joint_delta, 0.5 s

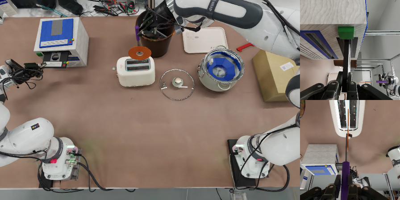R joints 29 13 14 -96 45 132 104, 470 61 421, -6 73 -68, -100 -9 -1, 16. L joints 31 34 16 -126 -79 77 72, 469 637 158, 52 -86 -1, 2 0 100, 9. Camera -94 17 1061, 35 0 -94, -1 -100 -1

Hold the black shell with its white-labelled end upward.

R500500500500500500500484 L511487512467542483537491
